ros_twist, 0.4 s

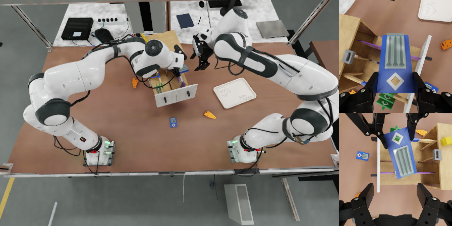R 372 -143 450, 6 41 -91, 95 26 18, 78. L 354 -36 418, 39 -27 -88, -81 -56 -18, 56. Camera -274 -8 1192, 41 1 -91, -1 -100 -2

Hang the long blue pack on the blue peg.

right_twist: {linear: {x: -0.044, y: -0.052, z: -0.121}, angular: {x: -0.19, y: 0.12, z: -0.43}}
right_gripper: {position: 0.078}
left_twist: {linear: {x: 0.017, y: 0.054, z: -0.001}, angular: {x: -0.19, y: 0.30, z: 0.53}}
left_gripper: {position: 0.016}
